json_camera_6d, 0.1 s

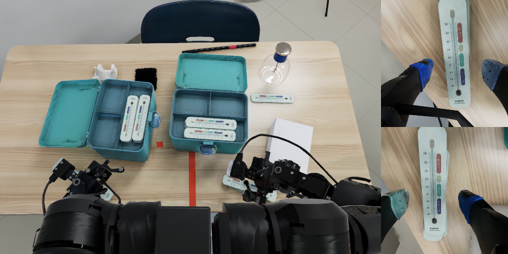R 164 164 840, -24 27 93, 31 -89 34, 54. L -293 168 844, -28 16 94, 56 -77 30, 56. Camera 888, -1 -37 -93
{"right": {"position": [0.164, 0.164, 0.840], "rotation": [-0.921, -0.366, -0.131, 0.305, -0.890, 0.339], "gripper": 0.054}, "left": {"position": [-0.293, 0.168, 0.844], "rotation": [-0.776, -0.618, -0.125, 0.563, -0.769, 0.302], "gripper": 0.056}}

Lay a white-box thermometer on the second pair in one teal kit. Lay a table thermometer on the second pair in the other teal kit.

{"right": {"position": [0.166, 0.170, 0.851], "rotation": [-0.923, -0.363, -0.127, 0.301, -0.889, 0.345], "gripper": 0.055}, "left": {"position": [-0.291, 0.173, 0.854], "rotation": [-0.777, -0.619, -0.116, 0.567, -0.767, 0.299], "gripper": 0.056}}
